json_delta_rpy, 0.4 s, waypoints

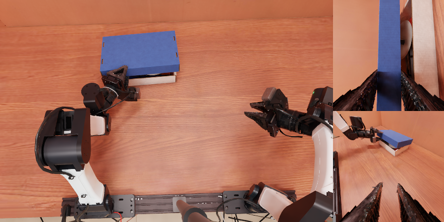R 265 -229 205, 47 71 -52, 82 -57 -3, 29. L 460 179 108, 87 -46 -18, -21 -2 -98, 43. Camera 38 30 885, 33 0 -95, -3 -100 -1

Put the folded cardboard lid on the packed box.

{"right": {"position": {"x": 9.3, "y": -9.9, "z": 20.8}, "rotation": {"roll": 0.4, "pitch": -1.6, "yaw": -3.5}, "grip": 0.33}, "left": {"position": {"x": -6.0, "y": -7.7, "z": -7.8}, "rotation": {"roll": 1.0, "pitch": -0.3, "yaw": -1.7}, "grip": 0.41}}
